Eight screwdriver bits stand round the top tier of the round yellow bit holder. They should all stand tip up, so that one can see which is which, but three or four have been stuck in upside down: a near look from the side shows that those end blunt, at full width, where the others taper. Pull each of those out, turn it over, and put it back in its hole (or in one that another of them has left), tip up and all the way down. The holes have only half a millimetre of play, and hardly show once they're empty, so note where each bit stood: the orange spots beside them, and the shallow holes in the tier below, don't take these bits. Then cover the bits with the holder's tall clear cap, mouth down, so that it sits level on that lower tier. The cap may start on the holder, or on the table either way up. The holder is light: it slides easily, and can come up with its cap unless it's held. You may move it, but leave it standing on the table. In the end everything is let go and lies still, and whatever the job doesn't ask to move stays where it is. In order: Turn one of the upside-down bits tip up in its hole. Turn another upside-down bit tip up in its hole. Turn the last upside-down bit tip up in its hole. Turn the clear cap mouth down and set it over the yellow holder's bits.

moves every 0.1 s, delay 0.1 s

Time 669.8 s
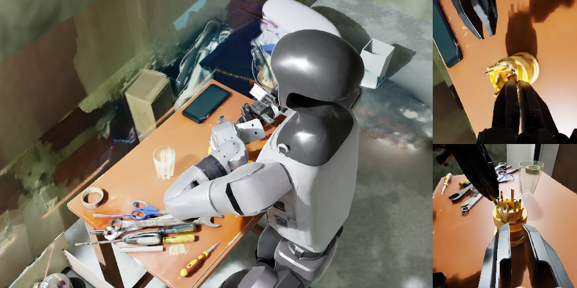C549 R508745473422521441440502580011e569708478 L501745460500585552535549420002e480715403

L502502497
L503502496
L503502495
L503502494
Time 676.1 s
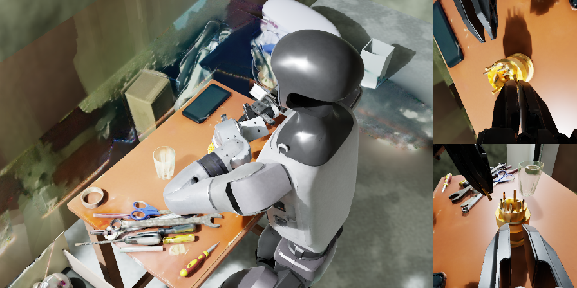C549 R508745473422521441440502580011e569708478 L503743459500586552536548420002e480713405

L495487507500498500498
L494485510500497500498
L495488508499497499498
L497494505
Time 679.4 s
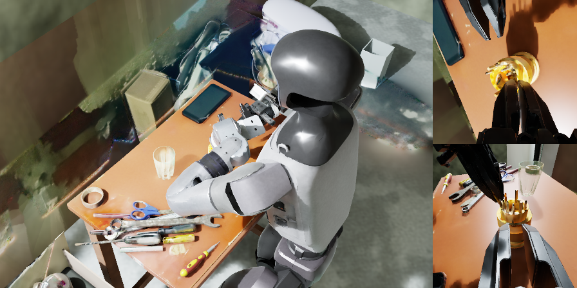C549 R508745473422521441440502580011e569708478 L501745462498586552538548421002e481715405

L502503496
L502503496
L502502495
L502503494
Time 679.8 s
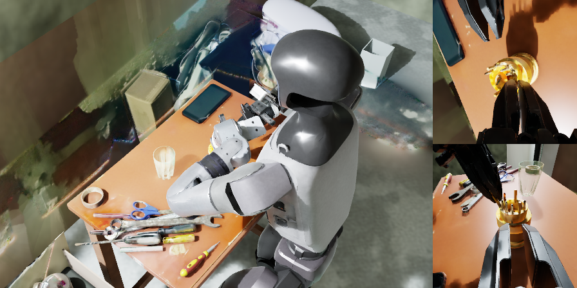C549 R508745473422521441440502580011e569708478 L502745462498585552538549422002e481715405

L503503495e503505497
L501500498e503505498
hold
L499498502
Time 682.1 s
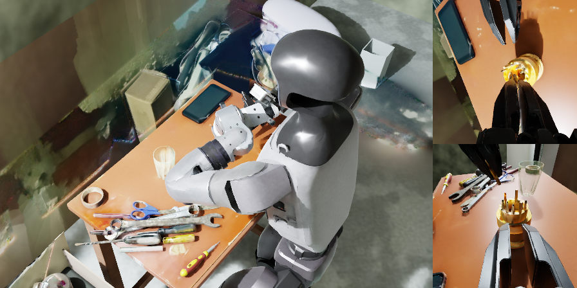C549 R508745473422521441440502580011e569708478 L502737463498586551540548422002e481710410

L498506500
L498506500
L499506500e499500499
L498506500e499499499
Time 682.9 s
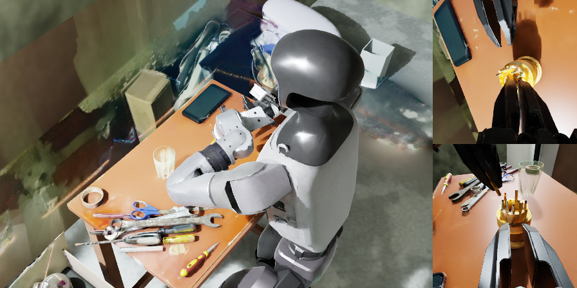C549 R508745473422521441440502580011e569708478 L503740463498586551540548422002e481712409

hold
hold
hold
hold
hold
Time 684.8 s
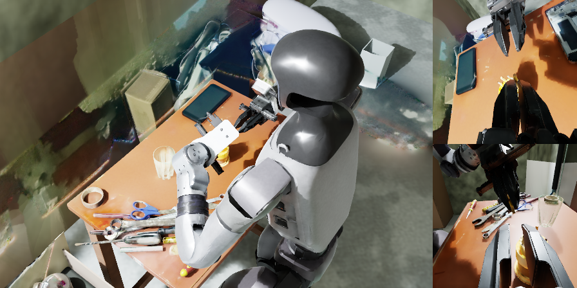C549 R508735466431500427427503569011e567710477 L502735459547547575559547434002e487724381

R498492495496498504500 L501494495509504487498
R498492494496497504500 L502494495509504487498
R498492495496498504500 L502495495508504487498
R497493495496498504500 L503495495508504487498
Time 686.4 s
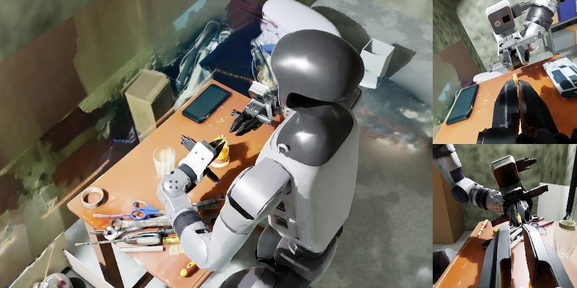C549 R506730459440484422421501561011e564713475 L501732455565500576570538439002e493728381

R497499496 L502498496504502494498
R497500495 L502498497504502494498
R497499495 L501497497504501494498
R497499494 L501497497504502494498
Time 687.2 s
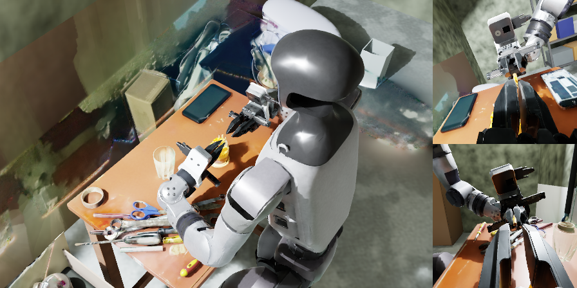C549 R504730458439483423421502562011e564713475 L501731454567489574572534440002e494729384

R500499497 L502498499
R500500498 L502498499
L502499499
L502499499
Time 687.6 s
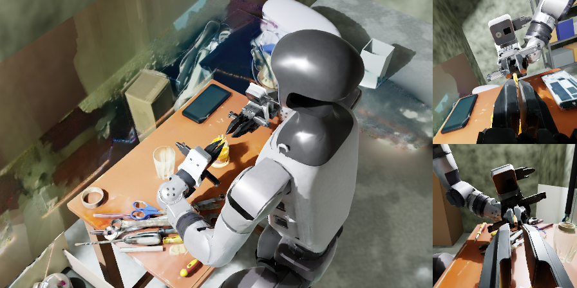C549 R504730457439482422421502561011e564713475 L501731454567487573572534440002e494729384

L502500500
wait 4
R499500498
R497500497
R497499495
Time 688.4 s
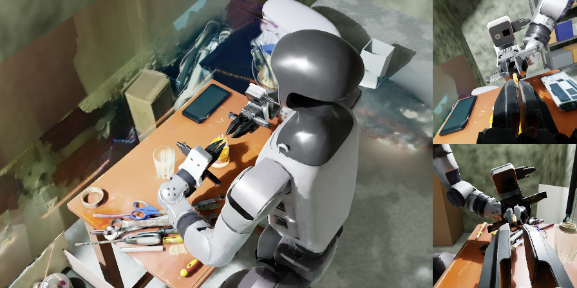C549 R504730457440483422421501561011e564713475 L501731454567487573572534440002e494729384

R497499496
R498499496
R498500497
R497499496
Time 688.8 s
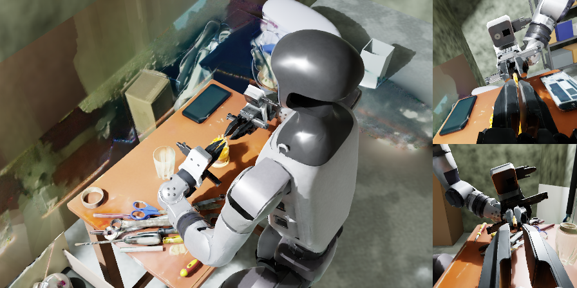C549 R503730456440483422421502561011e563714475 L501731454567487573572534440002e494729384

R497499496
R498499497
R499499498
hold
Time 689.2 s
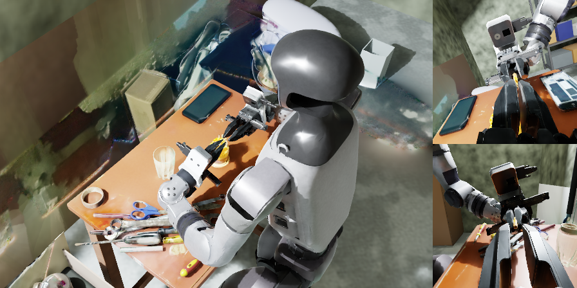C549 R502730454440483422421501561011e563714475 L501731454567487573572534440002e494729384

hold
hold
hold
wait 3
R500501500500501499489
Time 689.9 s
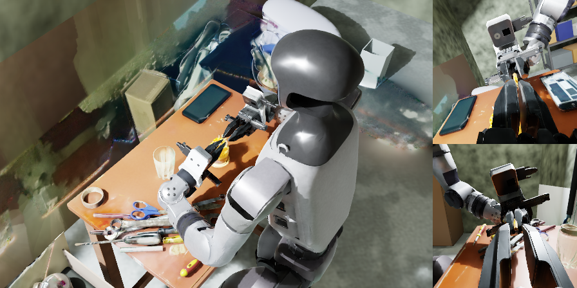C549 R502730454440482422421501561011e563714475 L501731454567487573572534440002e494729384

R500501500500501499489
hold
hold
hold
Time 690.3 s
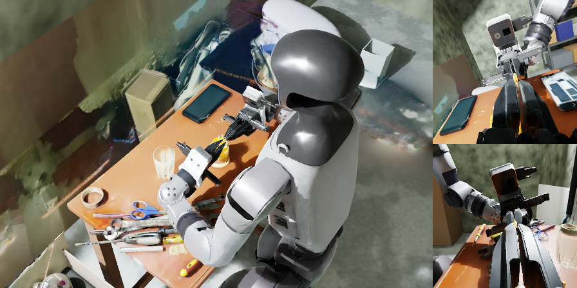C549 R502730454439483422421501561002e563713475 L501731454567487573572534440002e494729384

hold
L500500500500500500514
L500500500500500500510
L500500500500500500506
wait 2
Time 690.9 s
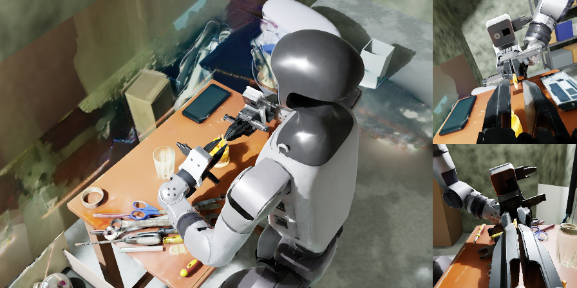C549 R502730454439483423421502562002e563713475 L501731454567487573572534440012e494729384

hold
L500499499501499499500
L499498498
L498497497502499499500e497498495
L497495497503498499500
L497496496502498499500
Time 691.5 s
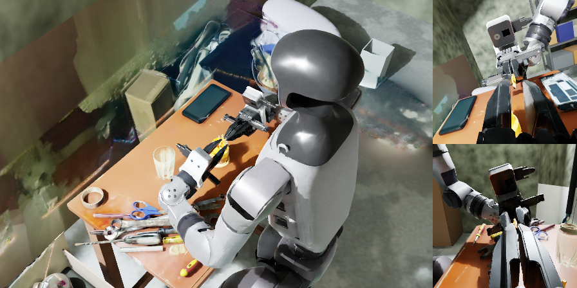C549 R502730454439483423421502562002e563713475 L501731453567486573573534440012e495729383

L498495497502498498500
L498496497
L498497499
L498498500
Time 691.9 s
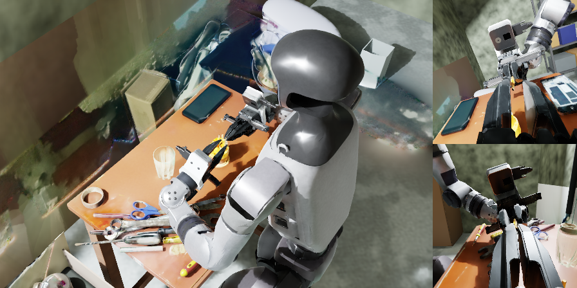C549 R502730454439483423421502562002e563713475 L501730452565483574574534442012e494729382

L498499500
L498499500
hold
hold
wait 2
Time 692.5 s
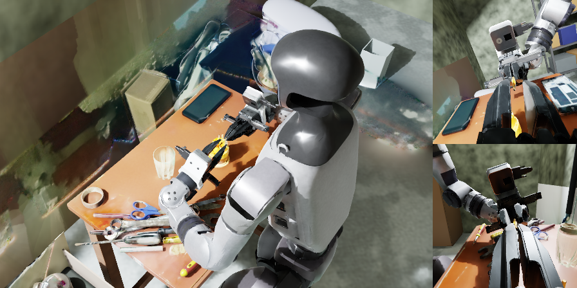C549 R502730454439483423421502562002e563713475 L501729452565483574574533442012e494729382

L498500500500501500500
L498500501500503500500
hold
hold
hold
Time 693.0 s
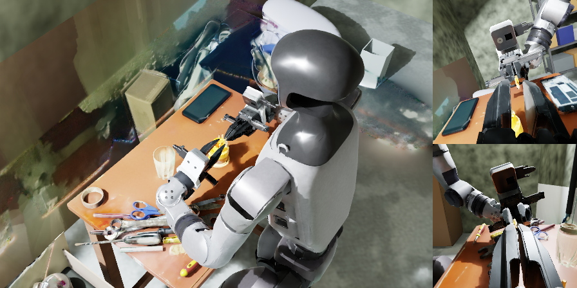C549 R502730454439483423421502562002e563713475 L500729452567483573573533441012e493728383

hold
L501500500501500501488
L500500500500500500488
hold
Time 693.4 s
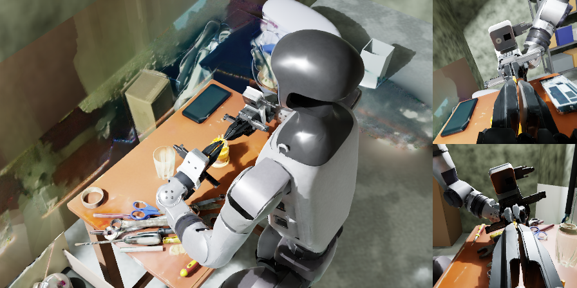C549 R502730454439483423422502562002e563713475 L500730452567483572573533440003e493728383

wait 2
R501500500500499500514
R501500500500499500511
R500500500500500500506
hold
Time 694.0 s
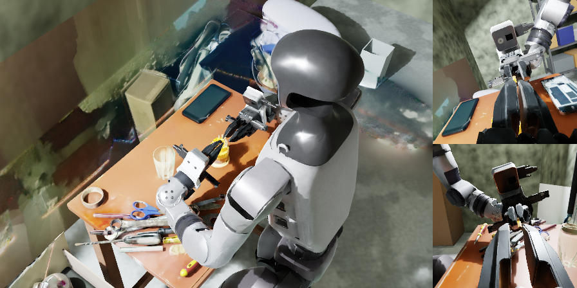C549 R503730454440483422421502561012e563713475 L500729452566483573573533441002e493728383

hold
hold
R503499505 L499501498
R507499510 L498501497
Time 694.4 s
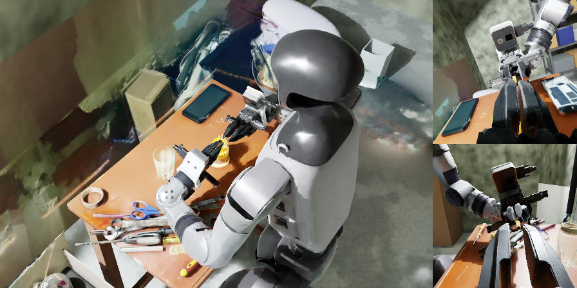C549 R502730454439483422421502561012e563713475 L500729452567483573573533441002e493728383

R510499514 L497500496
R510498516 L496500495
R507499512 L496500496
R506500512501503499500 L499500499498499505498
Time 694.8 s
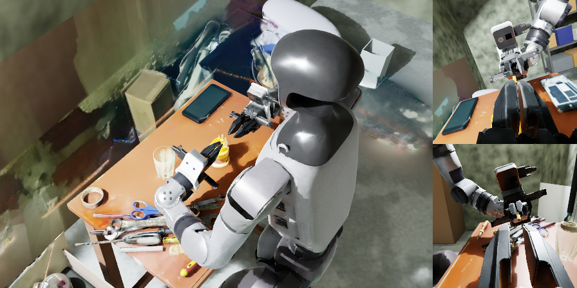C549 R506730457440484421420501560012e565713476 L499729451567483572573533440002e493728382

R506501514503505497500 L500500502494498509498
R507502514504505496500 L502502504492497511498e490492487
R505503514504505496500 L504502505492498512498
R504505514504505495500 L504502505492498512498
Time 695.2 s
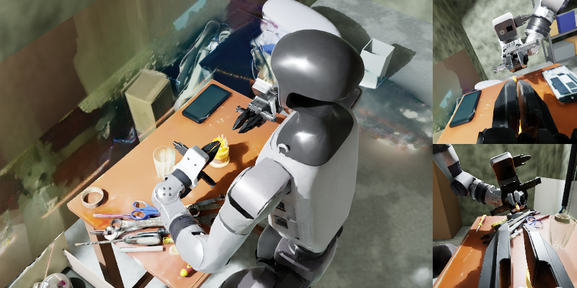C549 R509731462437489423423502564012e567711477 L499729452566495575571537440002e490726379

R504506514504505495500 L503500505493498511498
R503509514505506495500 L502500505492497512498
R501511513505506495500 L501500505492497513498
R501511513505506495500 L501500505492497512498
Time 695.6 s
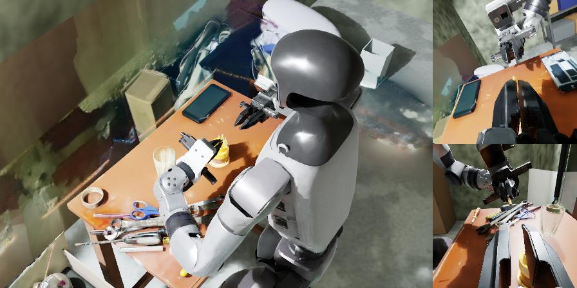C549 R509733466432496427427503568012e568709477 L500730453564511576567541438002e487724376

R500513512506505495500 L501500505492497512498
R499514512506505494500 L500500505492496512498
R499514511506505494500 L499500505492496512498
R497513510505505495500 L499500505492496512498
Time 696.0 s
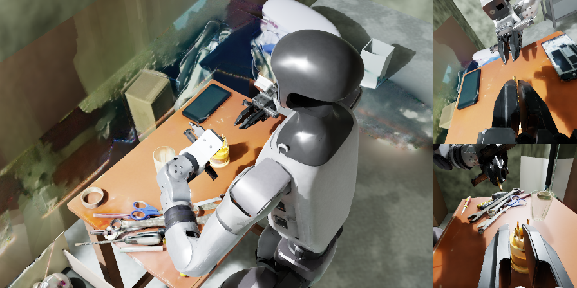C549 R509737470427505432432503573012e568709478 L500729455558527577563544436002e484721375

R496514510506505495500 L499501505491496513498
R495513510506504495500 L499501504492496512498
R495514508505504495500 L498501504492496512498
R494515508505505495500 L497502504492496512498
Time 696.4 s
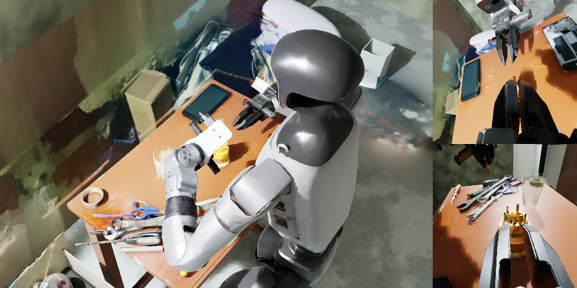C549 R508741473424514436436502577012e567709478 L501729456551542575559546434002e481719377

R494514507505505495500 L497502504492496512498
R496509505503503497500 L497502505491495514498
R498504502 L497501506490494516498e492494525
R499501502 L498503506488494518498e492491531
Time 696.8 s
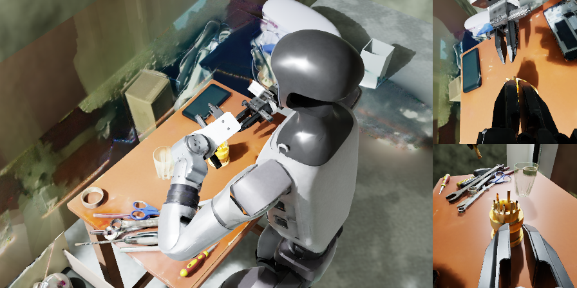C549 R507745475422520440439502580012e566709478 L501729458541557571554548431002e478716382

L496503505488493518498
L495504505487493518498
L495504505487493518498
L494505505488492518498
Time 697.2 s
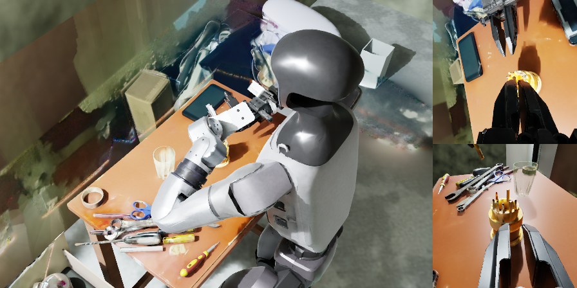C549 R507745475422520441440502580012e566709478 L502729460524573563546549426002e475710395

L494506504488492517498
L493507504488492517498
L492507504489492518498
L492508502493493512498
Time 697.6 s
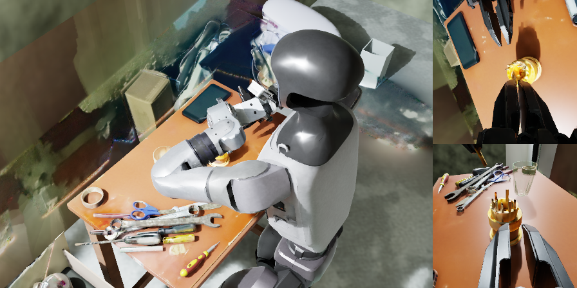C549 R507745476422520441440502580012e566709478 L503731461507584554540547421002e475702408

L492507502498494506498
L493505503501496501498
L495502505502497501498
L497501506503498500498
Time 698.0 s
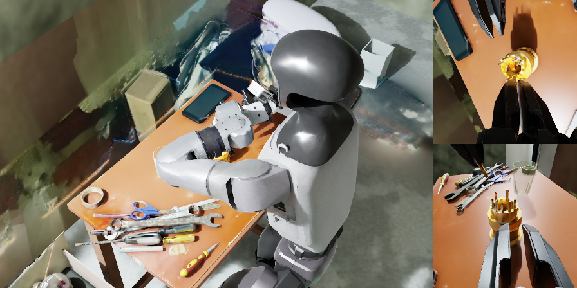C549 R507745476422520441440502580012e566709478 L502734460496588546538544419002e477700413

L496500506503498501498
L497500506503499500498
L497499506503499501498
L498500506503499500498
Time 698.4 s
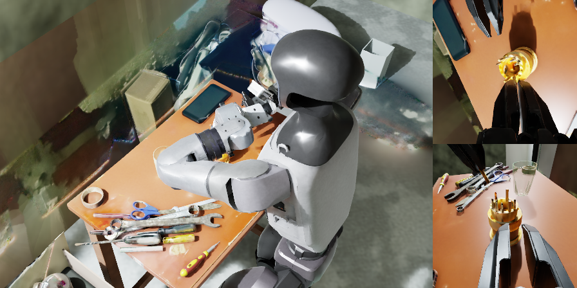C549 R507745476422520441440502580012e566709478 L502736460496589546538544419002e477701413

L497500506503498501498
L497500506503498501498
L496500506503498501498e503508498
L496500505503498500498e503509497
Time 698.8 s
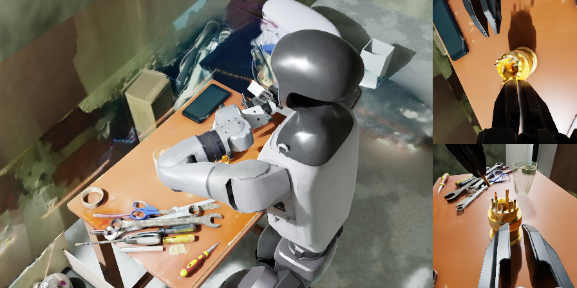C549 R507745476422520441440502580012e566709478 L501738460496589546539544419002e478702412

L496499507504499501498
L497498506503499501498
L497498506
L497497505
